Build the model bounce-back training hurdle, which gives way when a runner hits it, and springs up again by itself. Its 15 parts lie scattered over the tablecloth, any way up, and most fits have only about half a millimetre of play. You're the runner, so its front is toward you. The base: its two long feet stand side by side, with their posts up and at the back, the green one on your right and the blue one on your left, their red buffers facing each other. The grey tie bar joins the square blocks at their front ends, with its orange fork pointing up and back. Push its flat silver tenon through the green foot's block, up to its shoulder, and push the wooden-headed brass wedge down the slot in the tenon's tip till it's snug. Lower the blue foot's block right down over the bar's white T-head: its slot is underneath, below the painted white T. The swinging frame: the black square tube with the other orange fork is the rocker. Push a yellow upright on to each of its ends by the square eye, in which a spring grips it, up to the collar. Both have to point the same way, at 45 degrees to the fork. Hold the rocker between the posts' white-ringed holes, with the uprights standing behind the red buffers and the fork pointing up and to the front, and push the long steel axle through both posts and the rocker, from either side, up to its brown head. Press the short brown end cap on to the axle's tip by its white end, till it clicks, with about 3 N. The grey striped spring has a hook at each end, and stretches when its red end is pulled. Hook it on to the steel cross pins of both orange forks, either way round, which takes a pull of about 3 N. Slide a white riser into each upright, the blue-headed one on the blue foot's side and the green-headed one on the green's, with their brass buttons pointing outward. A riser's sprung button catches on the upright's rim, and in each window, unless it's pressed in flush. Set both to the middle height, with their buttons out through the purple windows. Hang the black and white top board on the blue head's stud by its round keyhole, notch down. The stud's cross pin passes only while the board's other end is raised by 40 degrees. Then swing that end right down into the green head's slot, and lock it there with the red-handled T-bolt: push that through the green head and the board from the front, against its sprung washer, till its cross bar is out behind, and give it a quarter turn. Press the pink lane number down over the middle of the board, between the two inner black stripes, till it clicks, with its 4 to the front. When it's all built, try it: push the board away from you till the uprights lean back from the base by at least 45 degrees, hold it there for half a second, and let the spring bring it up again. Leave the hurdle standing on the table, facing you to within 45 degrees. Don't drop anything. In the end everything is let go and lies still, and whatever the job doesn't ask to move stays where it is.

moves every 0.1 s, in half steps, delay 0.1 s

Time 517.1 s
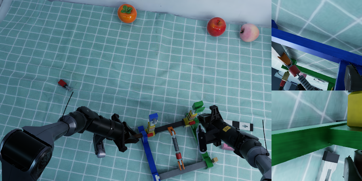C566 R557744335466572561482432571019 L499746315569572494474533591016

R475500494501490504490 L506492499
R477500496501492504490 L504492501
R483500497500494502490 L504494501
R489500498 L504494499
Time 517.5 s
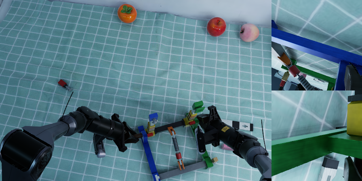C566 R555744334464572560482432571019 L499746315569573494474532591016

R489500498 L504494499
R498502498500498498490 L502496498
R506506499499500496490 L499500494500502498490
R504506499499500496516 L499500494500502498516
R504504499500500498516 L501500494498502498516
R504504499498500498512 L501500492498502498512
R518510501497506494500 L496504487
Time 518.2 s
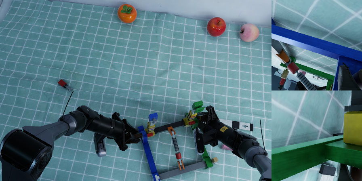C566 R552743334461570559481431569033 L500745317570572495474531591030

R520510501497506494500 L495508483
R520508501497506494500 L495508483
R518508501497506494500 L495508483
R518508501497506494500 L495506485
R516508501497506496500 L496506487
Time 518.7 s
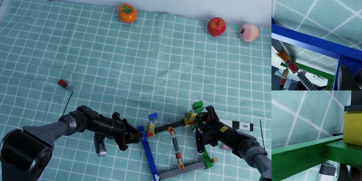C566 R553743334462571560481431570033 L500746316570572495474532591030

R512506500 L497504492
R508504501 L497502496
R506504501
R504502499
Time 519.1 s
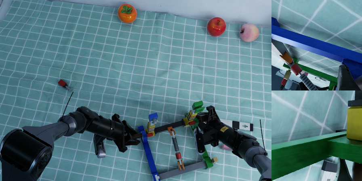C566 R554744334463572559481432570033 L500746315570572493474533591030

R504502499
hold
hold
hold
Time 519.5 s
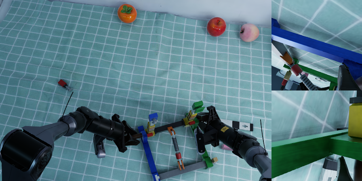C566 R554744334464572559481432571033 L500746315569572493475533591030

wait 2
R505488493 L490488502
R512476486 L478478504
R521458468504500499500 L460468502505504503500
R527446455506502499500 L449466498507506507500
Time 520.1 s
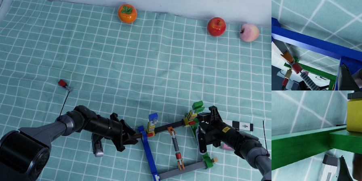C566 R556743333465572560482432571033 L497744315569572494475532591030

R536430446512506500510 L438476492523518519500
R539420441518510499510 L433490487537528526500
R556422473523520494506 L430498491552538534500
R570430505526528488500 L427502500561542539500
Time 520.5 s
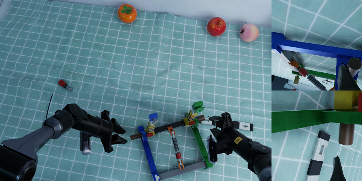C566 R564731325470568567483427567043 L488739314562578496485517597030

R592452544519540479500 L425498514567546540500
R614468569509550470500 L427492522569546539500
R652472587500566462500 L432484529569548539500
R673476591495576458500 L437476535571546539500
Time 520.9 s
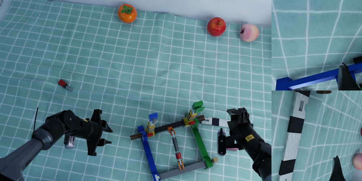C566 R579725332494564577489423563043 L476738315545588511510482598030

R652474575495570466500 L442466540573546539500
R623470557498560474500 L444456544573546539500
R597478533491554483500 L450448545573546539500
R588488518484554486500 L457440546573546541500
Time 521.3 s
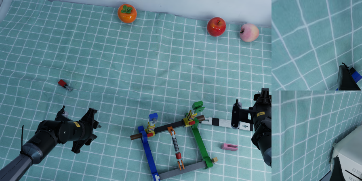C566 R605722344534564569499427568043 L466732320533588535541454579030

R557518491467546495500 L468438550573548539500
R528546471452538506500 L478436554573548539500
R479568461443522521500 L501452559567550536500
R446578456437512535500 L520466562558548531500
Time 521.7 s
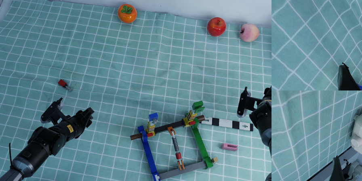C566 R615726343551574545517441579043 L460724327526577558569443544030

R408574458439498546500 L533472555551546526500
R384568460440488554500 L539478550546542523500
R369552469451478559500 L547454555555536513500
R364538475457474560500 L557428562563532502500
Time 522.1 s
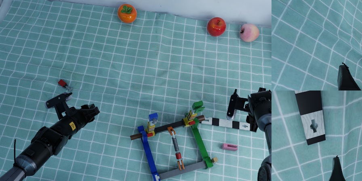C566 R602740336530594514529477593043 L463720335531564570584447511030

R382520487470474550500 L550446547554530505500
R403508491480478542500 L539478528537528516500
R441500497490484524500 L531504515529528528500
R467496499496490511500 L528512512527530532500
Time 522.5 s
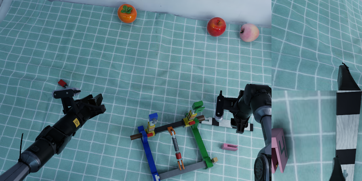C566 R585745333503600499522500598043 L469714341539548578587454484030

R484494503499494504500 L547482515545538527500
R488494504 L568454519560546523500
R490494504 L593446501568560517500
R490494502 L612452480565570514500
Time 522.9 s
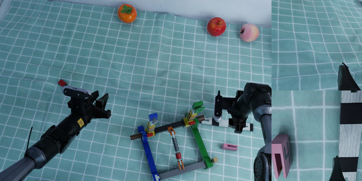C566 R584745333500600498520502598043 L475713343548538579587475458030

R492496501 L624470441554578505500
R494496501 L630482412543584501500
R496498501 L618494388530586495500
R498498500 L603500376521584493500
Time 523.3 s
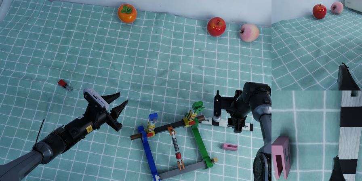C566 R583744333500600498518502598043 L493709335577521561563497422030

L577502386511570490500
L557502402505556491500
L534500438499534492500
L521496466497518492500
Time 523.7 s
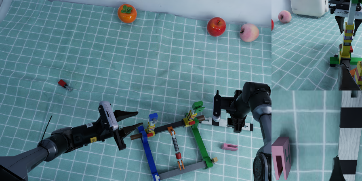C566 R582744333499600498518502598043 L503711319593517531531503405030

L511496482497508494500
L510494488497506494500
L508494489497506494500
L508494489497506494500
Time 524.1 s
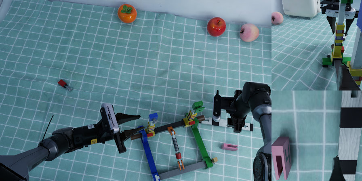C566 R582744333499600498518502598043 L504711317595516528528503404030

L507494491497504494500
L505496495
hold
hold
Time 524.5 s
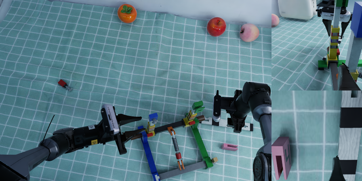C566 R582744333499600498518502598043 L505710316596515525526501403030

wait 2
R500514500
R498528500
R496544501
R496560499
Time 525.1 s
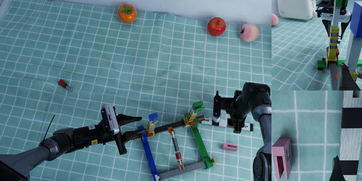C566 R582745332499600497518503598043 L505710316596515525525501403030

R498562500
R498556500
R500544502
R500536502
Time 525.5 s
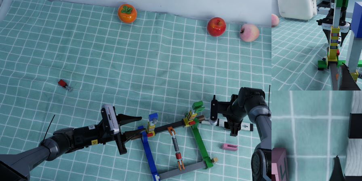C566 R582753332499600497518503598043 L505710316596514526526501403030

R500526502
R500518500
R500514500
R500514498
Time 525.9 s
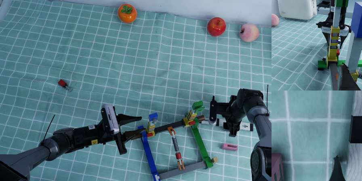C566 R582755333500600498518503598043 L505710316596514526526501403030

R500514498
R500514498
R500510498498500500460
R500506500498500500460
R500502500500500500472
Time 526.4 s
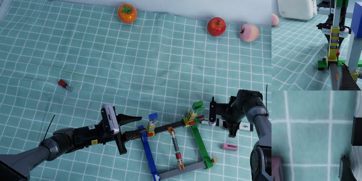C566 R582757332499600497518503598028 L505710316596514526526501403030

R500502500500500500474
R500502500500500500474
R500502500500500500474
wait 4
R504488512
R507476521 L502500498
R503456542506502501490
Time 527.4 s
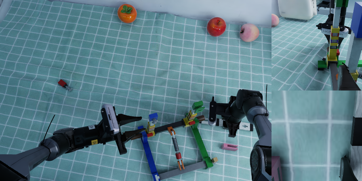C566 R582756333499600498518502598027 L505710316596514526526501403030

R497440555512504500490
R479428582529512503490
R464424603544522507490
R444414618557528513490
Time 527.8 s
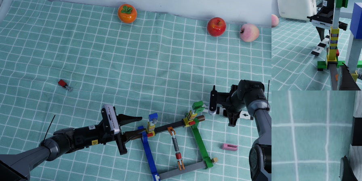C566 R581750343499600507521494598027 L506710316596514525526501403030

R436398630570532517490
R432378629573532523490
R431364625576532528490
R431350612572530533490
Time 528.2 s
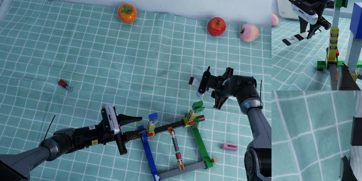C566 R570738362494592539537466586027 L506710316596514525526501403030

R432342602571528537490
R432336590569526539490
R434334580568524542490
R436332567564524544490
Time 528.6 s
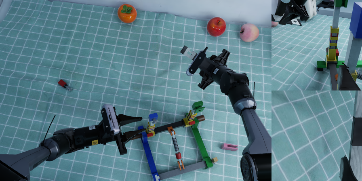C566 R559719378487571569557448564027 L506710316596514525526501403030

R438328557562522547490
R443344536550516545490
R450360516539510540490
R448320506553506550490
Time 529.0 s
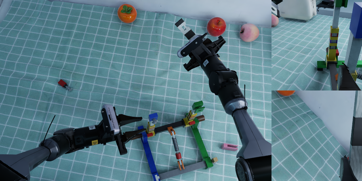C566 R548699387482546587576450542027 L506710316596514525526501403030

R442268503573506563490
R443246485580502570490
R450250466576496571490
R460264442570488568490
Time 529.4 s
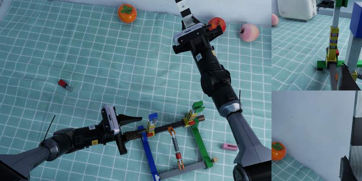C566 R539672388477510597591467525027 L506710316596514525526501403030

R468274426567484566490
R476286415563480565490
R481294406563480563490
R489308396559478563490
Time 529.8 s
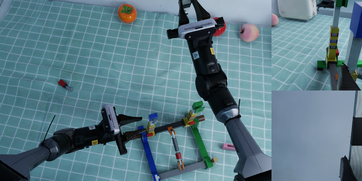C566 R532642380474470592597494525027 L506710316596514526526501403030

R496316387557476564490
R503340380551474565490
R506362377545470564490
R494430388521470557490
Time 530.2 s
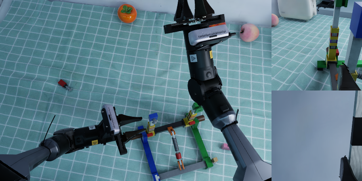C566 R529618365480439577591517538027 L506710316596514526526501403030

R478492400500468549490
R464560413476468538490
R461598421462468530490
R469614420459472525490
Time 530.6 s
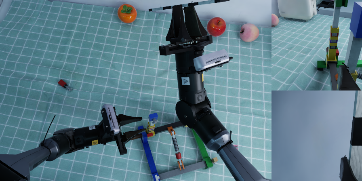C566 R524621350483437576575542551027 L506710316596514526526501403030

R478618416459476521490
R490618414460482519490
R500618413462484516490
R510618413464486514490
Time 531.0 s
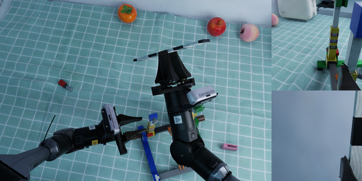C566 R518645337478458588564562546027 L506710316596514526526501403030

R518618414465488512490
R529618416467492507490
R536616419468492505490
R543612426470494503490
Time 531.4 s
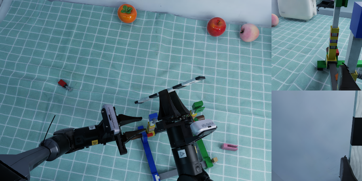C566 R520669323473478594560573534027 L506710316596514526526501403030

R546606434472496503490
R534576462480498501490
R525548490488500502490
R510516511
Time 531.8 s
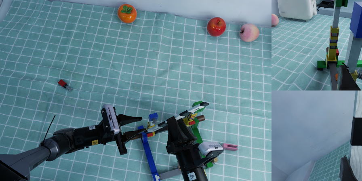C566 R527688313471495595560577523027 L506710316596514526526501403030

R501500520
R494496515
R493492507
R492488503
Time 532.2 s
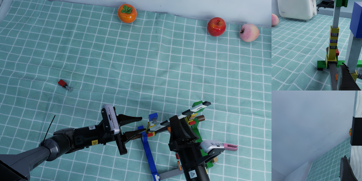C566 R528690315472496596560578520027 L506710316596514526526501403030

R492488503
R494488501
R494488501
R494488501
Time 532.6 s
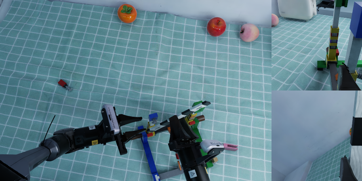C566 R528690315472496596560578521027 L506710316596514526526501403030

R496490501
R498494500
hold
hold
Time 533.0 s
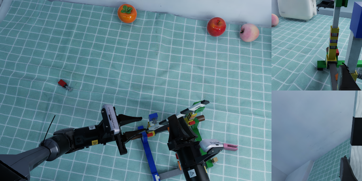C566 R527689316471495595559578522027 L506710316596514526526501403030

hold
L513504506502500500500
L526506512
L537506514
L539504518
L533502517
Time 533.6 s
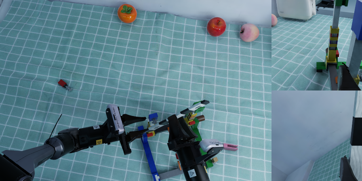C566 R527689316471495595559578522027 L509711316596514525525501403030

L527502516
L518500511
L511500508
L505498505
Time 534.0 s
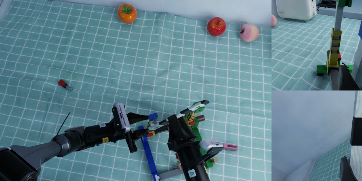C566 R527689316471495595559578522027 L513712318596515526526501403030

L505498505
L505498505
L505498505
L503498504502500500470
L500498502500500500470
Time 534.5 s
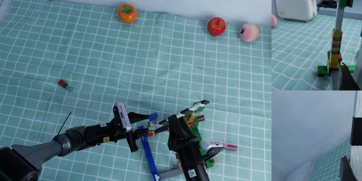C566 R527689316471495595559578522027 L513712318596514526526501403023

L500500502500500500484
L500500502500500500489
L500500502500500500489
L500500502500500500489
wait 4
R500498502
R499498506
R497498509
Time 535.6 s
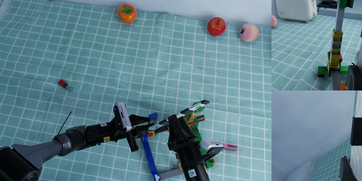C566 R527689316471495596559578522027 L514712318596514526526501403011

R495498509
R495504505
R494508503
R494510503
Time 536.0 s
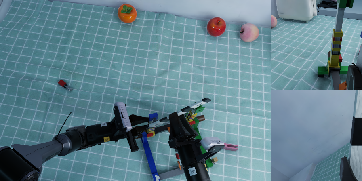C566 R527687317471493596558578523027 L514712318596514525526501403011

R494510503
R494510501
R496510501
R498506500
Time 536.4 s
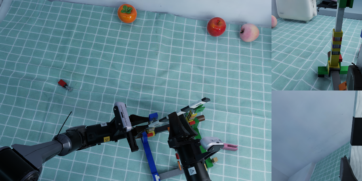C566 R527688317471494596558578522027 L514712318596514525526501403012

R498504500
hold
hold
hold
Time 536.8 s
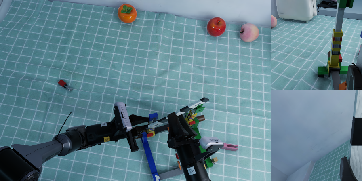C566 R527689317471495595559578522027 L514712318596514525526501403012

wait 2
R502502500
R500502502
hold
R500502502
R501502504
hold
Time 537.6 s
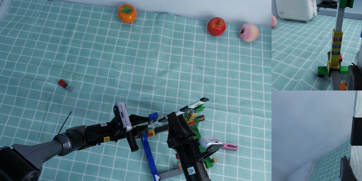C566 R527689317470495595559578522027 L514712318596514526526501403012

hold
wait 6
R502500502
R504498501
R504498501
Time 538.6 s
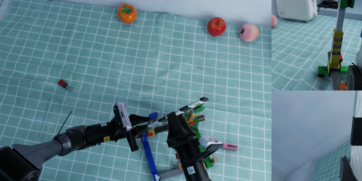C566 R527689317470495595559578523027 L514712318596514526526500403012

R504500501
R504500501
R504498499
R504498499
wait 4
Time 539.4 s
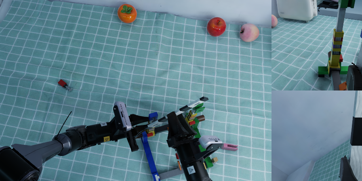C566 R527689318470495595559578522027 L514712318596514526526501403012

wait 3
R498498502
R499498506
R497498509
R498498512
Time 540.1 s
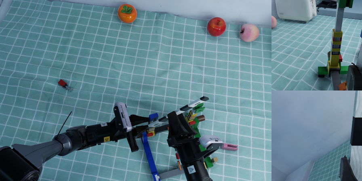C566 R527689318470496595559578522027 L514712318596514525525502403012

R496498513
R496498515
R496498515
R496498515
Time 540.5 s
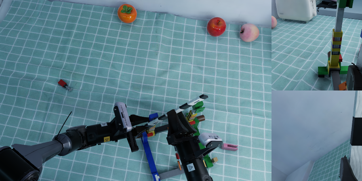C566 R527689319470496595559578522027 L514712318596514525525502403012

R498498512
R497498509
R499500506
R499498504
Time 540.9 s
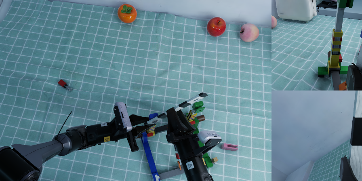C566 R526689320470496595559578522027 L514712318596514525525502403012

R499498504
R499500504
R501498504
hold
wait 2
